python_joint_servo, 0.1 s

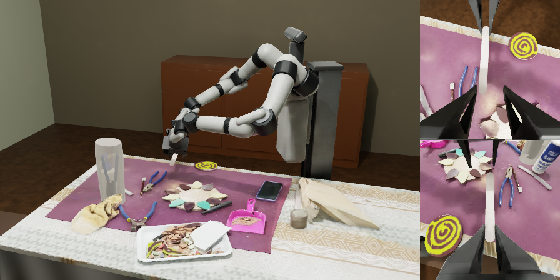R joints -36 48 -48 -90 23 7 -50, 488 -100 82, 13 73 -67, 99 -16 1, 18. L joints -38 37 -43 -96 -1 20 -68, 493 46 112, -4 -55 -83, -99 13 -4, 50. Camera 537 1797 820, -10 -93 -34, -99 11 0
right.servo_j([-0.622, 0.842, -0.844, -1.574, 0.403, 0.123, -0.869])
right.gripper.move(0.018)
left.servo_j([-0.660, 0.646, -0.748, -1.671, -0.017, 0.348, -1.191])
left.gripper.move(0.050)

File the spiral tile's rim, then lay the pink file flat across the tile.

right.servo_j([-0.623, 0.847, -0.849, -1.574, 0.392, 0.112, -0.892])
right.gripper.move(0.005)
left.servo_j([-0.647, 0.637, -0.729, -1.641, -0.005, 0.327, -1.200])
